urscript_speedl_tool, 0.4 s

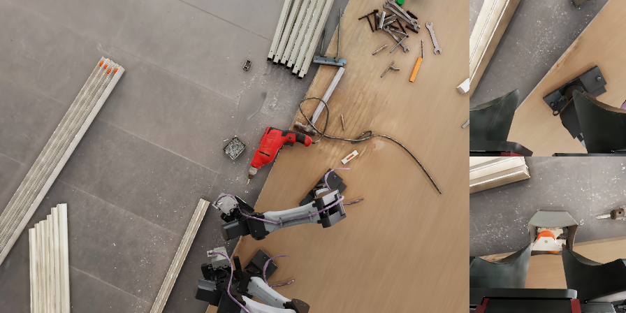R 7 1341 -169, -40 89 23, 60 6 80, 50. L -44 1270 -370, -8 91 40, 98 -1 22, 87. Camera 1449, 0 100 4, 100 0 0

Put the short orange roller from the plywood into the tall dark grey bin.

speedl(in_tool([-0.012, 0.004, 0.024, -0.06, -0.05, -0.03]), a=5) # right
rq_move(148) # right
speedl(in_tool([0.000, 0.000, 0.000, 0.00, 0.00, 0.00]), a=5) # left
rq_move(0) # left
